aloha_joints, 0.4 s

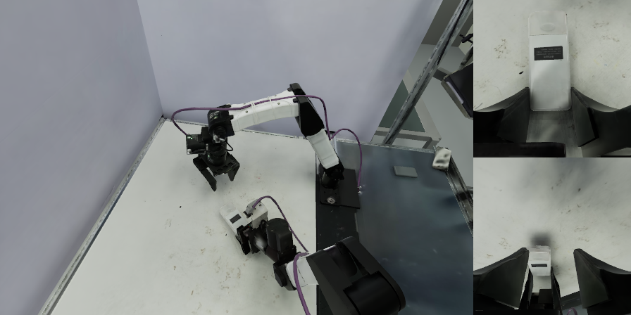R joints 19 121 109 -74 9 60, 385 -167 102, 11 -12 -99, -67 -74 1, 61. L joints -56 108 36 48 -13 -5, 280 -38 28, 69 -61 -39, -67 -74 -1, 54. Camera 234 381 826, 12 -67 -73, -98 -19 1
[-0.969, 1.890, 0.632, 0.846, -0.220, -0.087, 0.60, 0.323, 2.119, 1.902, -1.295, 0.154, 1.054, 0.67]

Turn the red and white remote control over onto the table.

[-0.966, 1.953, 0.624, 0.918, -0.213, -0.095, 0.45, 0.324, 2.118, 1.906, -1.302, 0.158, 1.054, 0.66]
